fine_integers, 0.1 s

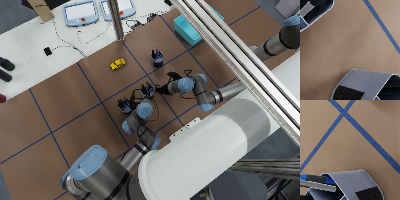R 401 30 135, 41 30 -86, -62 -60 -50, 26. L 400 122 134, 40 -30 -87, 61 -62 50, 26. Camera 61 329 1361, 25 -17 -95, -56 -83 0
40123,3046,13514,-24411,10627,-3643,2619,40002,12167,13441,24544,10336,3552,2628

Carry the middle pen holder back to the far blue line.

41284,3257,12701,-24397,10607,-3631,2620,41103,11964,12663,24533,10322,3541,2581
